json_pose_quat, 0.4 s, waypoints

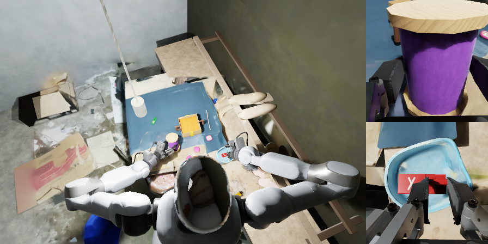R 378 -237 132, 41 10 -91, 25 -97 1, 21. L 480 111 86, 71 -63 -32, -58 -78 23, 66. Camera -86 40 1342, 50 0 -87, -3 -100 -2
{"right": {"position": [0.378, -0.237, 0.132], "rotation": [0.023, -0.968, -0.125, -0.215], "gripper": 0.021}, "left": {"position": [0.480, 0.111, 0.086], "rotation": [0.272, 0.790, -0.193, 0.514], "gripper": 0.066}}

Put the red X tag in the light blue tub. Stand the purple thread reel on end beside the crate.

{"right": {"position": [0.380, -0.236, 0.133], "rotation": [0.023, -0.968, -0.124, -0.217], "gripper": 0.000}, "left": {"position": [0.488, 0.090, 0.076], "rotation": [0.265, 0.715, -0.264, 0.591], "gripper": 0.025}}
